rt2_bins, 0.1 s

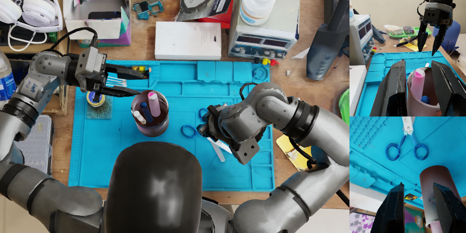R 215 -61 107, 19 29 -94, -77 64 4, 30. L 266 83 169, -7 -99 -7, -100 7 4, 27. Camera 0 -13 955, 26 2 -97, 8 -100 0

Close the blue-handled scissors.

0 129 128 121 120 133 126 127 132 136 132 134 129 139 38
